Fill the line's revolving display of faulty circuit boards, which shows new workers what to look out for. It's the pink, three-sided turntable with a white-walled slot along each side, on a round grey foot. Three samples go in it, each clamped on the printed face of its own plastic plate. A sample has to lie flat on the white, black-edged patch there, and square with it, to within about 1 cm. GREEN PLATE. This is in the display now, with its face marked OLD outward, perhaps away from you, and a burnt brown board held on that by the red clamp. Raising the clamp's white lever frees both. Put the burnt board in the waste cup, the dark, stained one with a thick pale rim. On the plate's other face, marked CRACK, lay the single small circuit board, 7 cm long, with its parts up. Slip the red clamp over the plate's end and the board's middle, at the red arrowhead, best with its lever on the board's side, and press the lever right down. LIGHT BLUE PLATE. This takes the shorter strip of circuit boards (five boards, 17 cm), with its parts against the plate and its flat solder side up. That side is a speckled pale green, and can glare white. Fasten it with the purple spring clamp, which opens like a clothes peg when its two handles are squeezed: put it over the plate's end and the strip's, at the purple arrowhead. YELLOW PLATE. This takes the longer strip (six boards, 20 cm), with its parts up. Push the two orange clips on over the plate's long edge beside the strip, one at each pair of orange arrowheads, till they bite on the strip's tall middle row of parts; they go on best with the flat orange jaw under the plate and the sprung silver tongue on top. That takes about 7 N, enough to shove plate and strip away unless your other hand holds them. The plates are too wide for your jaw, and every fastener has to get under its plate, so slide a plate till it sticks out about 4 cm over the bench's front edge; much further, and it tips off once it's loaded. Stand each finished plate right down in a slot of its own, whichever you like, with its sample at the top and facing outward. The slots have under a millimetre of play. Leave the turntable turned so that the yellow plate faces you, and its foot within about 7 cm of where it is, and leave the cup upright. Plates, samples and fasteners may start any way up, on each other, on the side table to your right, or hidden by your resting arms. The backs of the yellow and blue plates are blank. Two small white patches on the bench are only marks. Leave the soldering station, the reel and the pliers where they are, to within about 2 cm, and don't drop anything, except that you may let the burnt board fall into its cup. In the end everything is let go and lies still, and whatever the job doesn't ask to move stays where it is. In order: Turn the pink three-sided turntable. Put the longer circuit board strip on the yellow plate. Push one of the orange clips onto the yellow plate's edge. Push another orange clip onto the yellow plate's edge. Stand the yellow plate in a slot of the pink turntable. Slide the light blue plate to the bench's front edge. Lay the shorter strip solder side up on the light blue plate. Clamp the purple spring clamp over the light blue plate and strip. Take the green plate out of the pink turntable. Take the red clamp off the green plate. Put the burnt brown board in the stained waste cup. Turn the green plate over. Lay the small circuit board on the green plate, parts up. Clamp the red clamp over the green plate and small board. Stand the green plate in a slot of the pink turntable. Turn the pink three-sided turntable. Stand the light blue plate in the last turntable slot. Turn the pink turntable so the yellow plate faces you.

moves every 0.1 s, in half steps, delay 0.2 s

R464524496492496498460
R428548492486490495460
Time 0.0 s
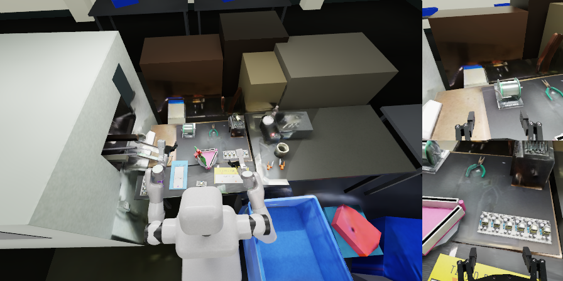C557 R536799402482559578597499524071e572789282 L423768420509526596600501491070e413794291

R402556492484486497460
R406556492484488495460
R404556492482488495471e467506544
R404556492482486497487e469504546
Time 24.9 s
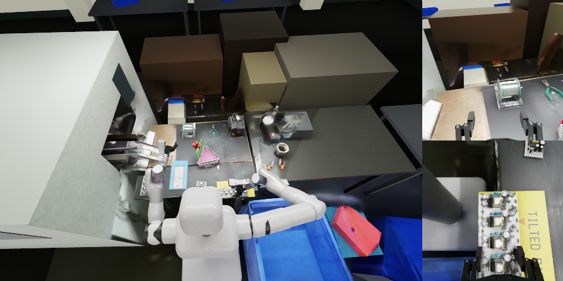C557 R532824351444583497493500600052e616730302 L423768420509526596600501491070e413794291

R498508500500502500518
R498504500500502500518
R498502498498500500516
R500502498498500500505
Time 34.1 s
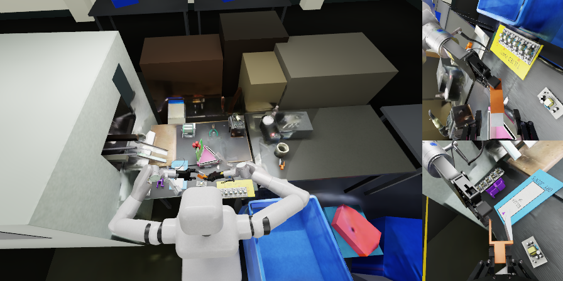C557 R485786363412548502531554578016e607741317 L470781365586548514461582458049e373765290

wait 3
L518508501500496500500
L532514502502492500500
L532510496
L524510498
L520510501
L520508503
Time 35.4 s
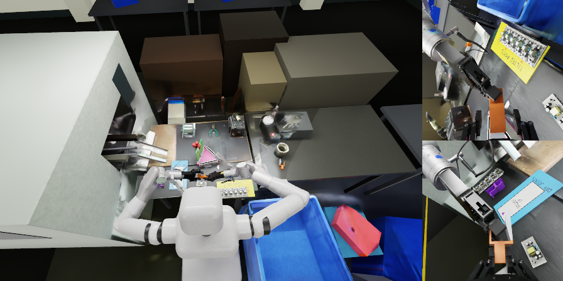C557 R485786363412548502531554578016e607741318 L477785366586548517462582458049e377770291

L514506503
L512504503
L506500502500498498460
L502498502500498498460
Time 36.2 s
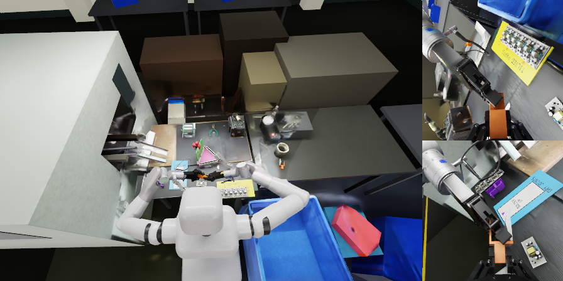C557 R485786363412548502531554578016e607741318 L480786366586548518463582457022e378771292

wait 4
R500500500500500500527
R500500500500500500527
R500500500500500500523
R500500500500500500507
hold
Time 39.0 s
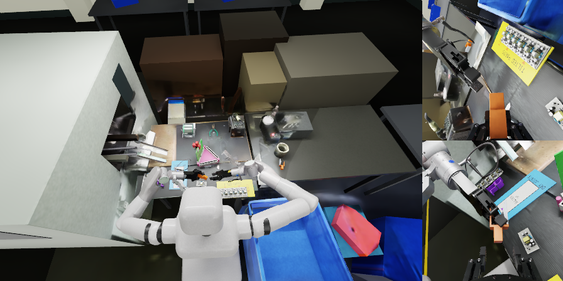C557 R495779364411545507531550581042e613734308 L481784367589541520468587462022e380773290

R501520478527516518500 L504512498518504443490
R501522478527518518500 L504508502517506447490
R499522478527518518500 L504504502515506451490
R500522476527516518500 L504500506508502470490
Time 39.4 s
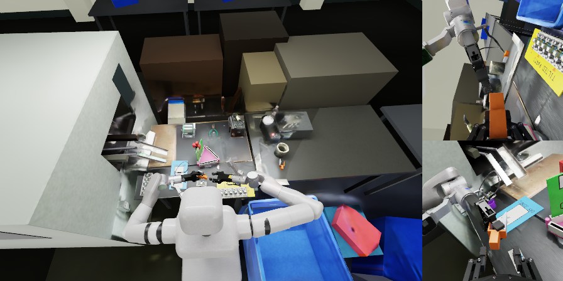C557 R495781363408528527536534587042e615734302 L481786366598501518503598479022e387782282

R500522476529518520500 L504500506499498488490e499498508
R497522478531520522500 L500496504e471480512
R496526476531520522500
R495524478527516520500
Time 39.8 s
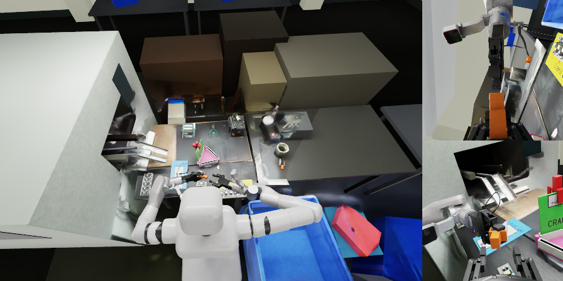C557 R495782360411506544545516588042e614739300 L481786367598487518516597481022e394787282

R493522480521514517500
R495514488511508511500 L502496500e481486511
R495510492 Le481486509
R498504498 L500504498
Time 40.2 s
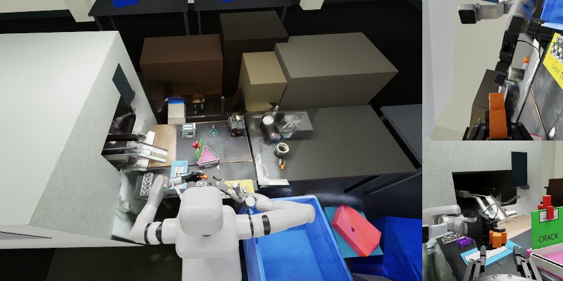C557 R495785358416488552552507585042e612748301 L482785367597487518517597481022e392786283

hold
hold
hold
hold
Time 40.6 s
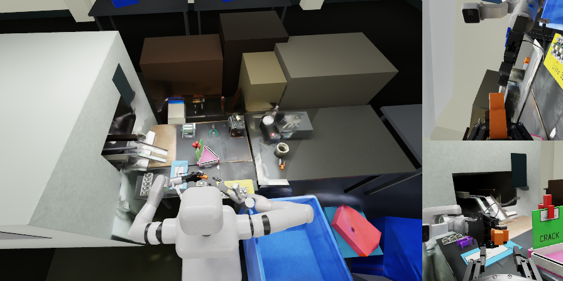C557 R495786358416487552552507585042e611749301 L482786367598488517516597481022e391785283

hold
hold
hold
hold
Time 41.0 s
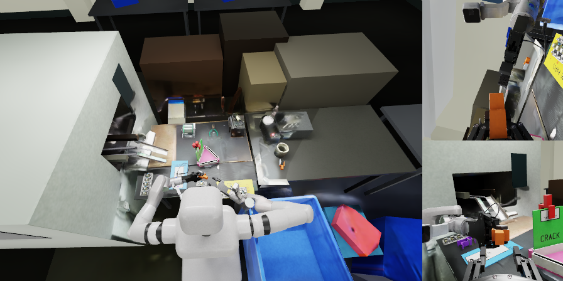C557 R495786357416487552552507585042e611750301 L482786367598488517516597481022e390785283

R485500511498504498500
R473500522498506496500
R471492518500504498500
R475490516
R477492515
R481492517
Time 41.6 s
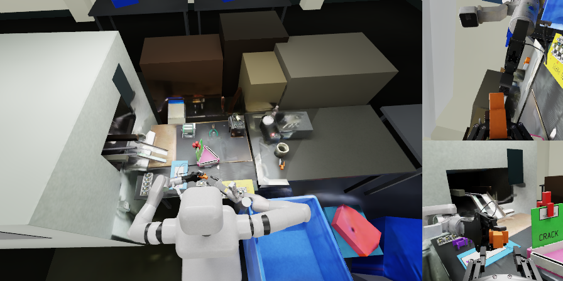C557 R490786361417490555555507583042e609752302 L482786367598488517516597481022e390784283

R489494511
R491494509
R489496511
R489494513
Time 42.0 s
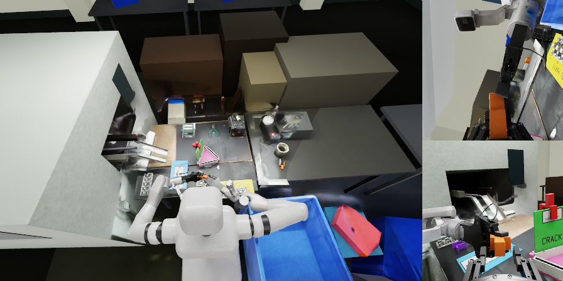C557 R487786362417490555555508583042e607755304 L482786367598488517516597481022e390784283

R489494511
R489494511
R491496509
R496496506500502500460
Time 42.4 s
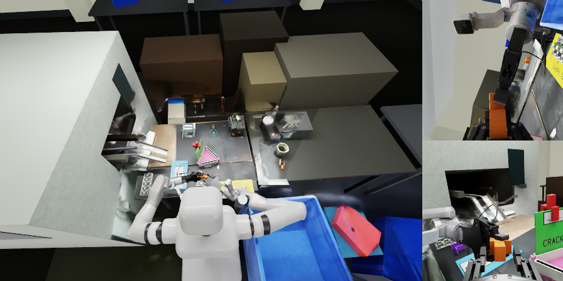C557 R485786364417490555555508583042e606756305 L482786367598488517516597481022e390784283

R500498504500502500460
R500496502500500500470
R500496502500500500485
R502496502502500500485
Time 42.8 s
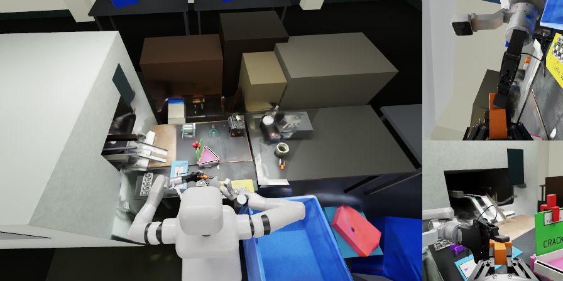C557 R484785364418490556555508583015e606756306 L482786367598488517516597481022e390784283

R502496502502500500485
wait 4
L500500500500500502527
L500500500500500502527
L500502500500500500523
R498506498 L500500500500500500507
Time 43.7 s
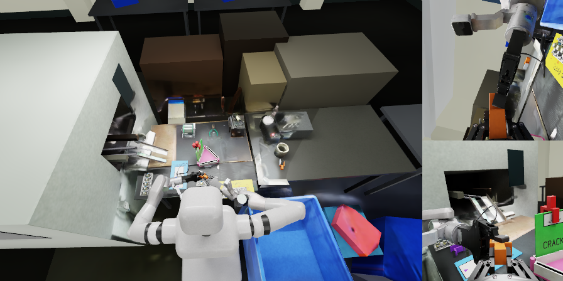C557 R485784365418489556555507583015e606756306 L482786367598488517515597481041e390784283

R498506498
R498504496
R496502496
R496502498
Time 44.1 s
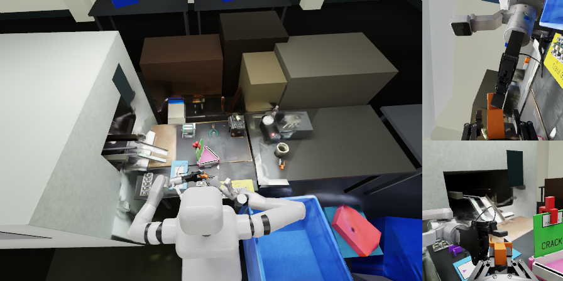C557 R485785365418489556555507583015e606756306 L482786367598488517515597481048e390784283

L476504495
L452506491
L436510492
L436512492e460466492
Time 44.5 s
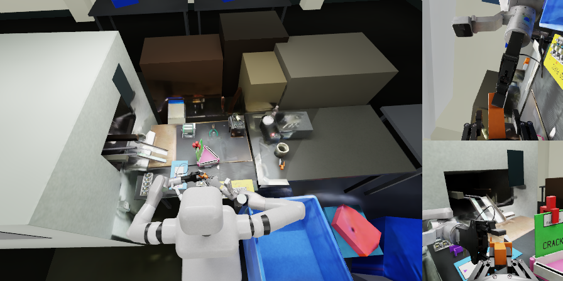C557 R484785365418489556555507583016e606756306 L479786366598488517515597481048e389783283

L460508496e468472500
L486508497
hold
hold
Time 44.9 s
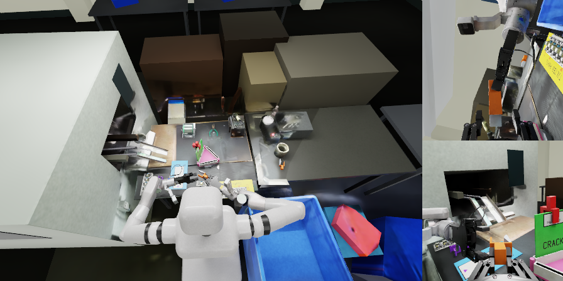C557 R484785365418490556555507583016e606756305 L469787365598488517515597481048e383778281

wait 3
R535520480513508485490 L526512496483500509523
R571540460526516470490 L553524489467498518523
R588556443526520462490 L572534476456500523515
R588558439524520463490 L580534473452500525500
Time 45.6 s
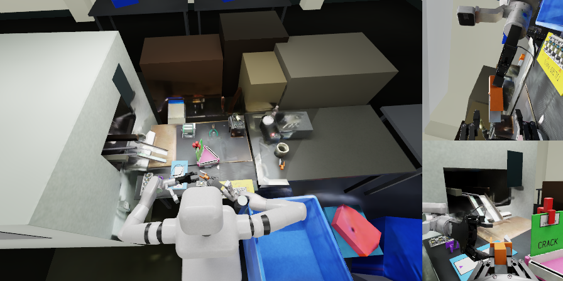C557 R488787363419491558558497581016e607755303 L473789366598493520512596473061e381777282

R584556433520518465490 L582530473452498525500
R583556429520518465490 L580526475452496523500
R579554427522518465490 L578524477455494521500
R577558427522518463490 L577520479459494519500
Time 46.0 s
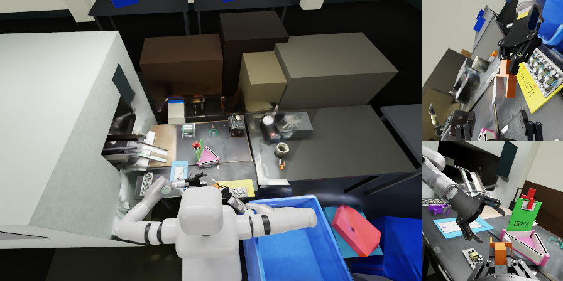C557 R507798349428499569564462567016e613747294 L489798362595522521496578438069e378773287

R577560429523518459490 L577518479461492518500
R577558429525518457490 L575516481461490518500
R572556434529518458490 L575516479461490518500
R566554442529516456490e493524459 L575516481461490518500
